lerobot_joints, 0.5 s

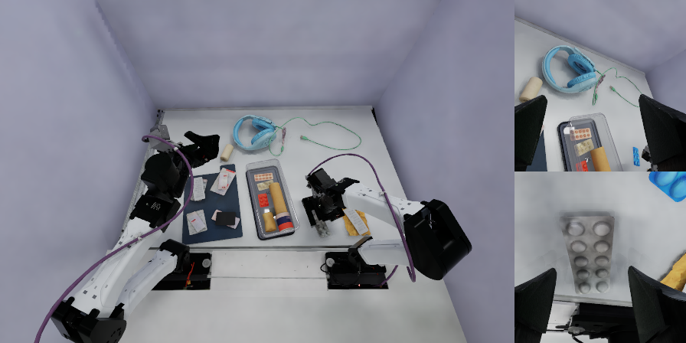R joints 32 77 36 -42 2 16, 151 -208 24, 12 3 -99, 27 -96 1, 76. L joints -21 43 40 3 -11 -39, 304 200 320, 98 -17 -1, -13 -77 62, 96. Camera -114 37 846, 51 0 -86, 0 -100 0
{"right_j1.pos": 31.6, "right_j2.pos": 77.0, "right_j3.pos": 35.9, "right_j4.pos": -42.2, "right_j5.pos": 2.3, "right_j6.pos": 15.8, "right_grip.pos": 80, "left_j1.pos": -21.0, "left_j2.pos": 43.0, "left_j3.pos": 39.8, "left_j4.pos": 3.2, "left_j5.pos": -10.8, "left_j6.pos": -38.6, "left_grip.pos": 100}

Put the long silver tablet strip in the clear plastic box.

{"right_j1.pos": 31.9, "right_j2.pos": 79.0, "right_j3.pos": 33.9, "right_j4.pos": -37.7, "right_j5.pos": 2.1, "right_j6.pos": 16.2, "right_grip.pos": 79, "left_j1.pos": -21.0, "left_j2.pos": 43.0, "left_j3.pos": 39.8, "left_j4.pos": 3.2, "left_j5.pos": -10.8, "left_j6.pos": -38.6, "left_grip.pos": 100}
